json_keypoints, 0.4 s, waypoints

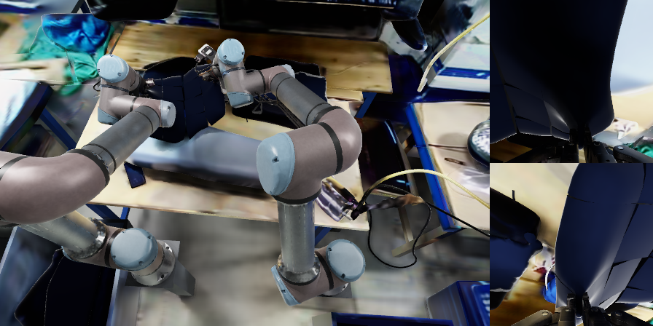R 672 136 247, 51 27 -82, -38 92 7, 9. L 592 409 252, 57 10 -82, -28 96 -7, 9. Camera -182 -9 1041, 51 1 -86, 5 -100 2
{"right": {"points": [611.5, 103.3, 345.2, 677.9, 122.2, 245.9, 666.9, 149.4, 248.1]}, "left": {"points": [523.5, 397.3, 349.9, 587.6, 423.4, 250.8, 595.6, 395.5, 252.9]}}

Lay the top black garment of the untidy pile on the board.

{"right": {"points": [453.9, 138.9, 338.9, 518.1, 164.7, 240.3, 509.8, 183.0, 241.7]}, "left": {"points": [355.4, 431.8, 341.6, 420.3, 455.9, 243.1, 426.7, 436.6, 244.7]}}
